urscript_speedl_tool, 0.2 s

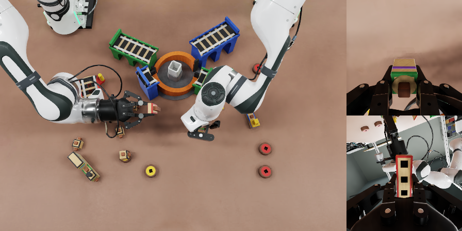R -90 819 310, 100 0 2, -2 -33 94, 31. L 99 1011 305, -2 100 3, -98 -2 21, 32. Camera 1059, -1 94 33, 100 1 0

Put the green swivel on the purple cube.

speedl(in_tool([0.000, 0.000, 0.000, 0.00, 0.00, 0.02]), a=5) # right
rq_move(255) # right
speedl(in_tool([0.000, 0.000, 0.020, 0.00, 0.00, 0.00]), a=5) # left
rq_move(255) # left
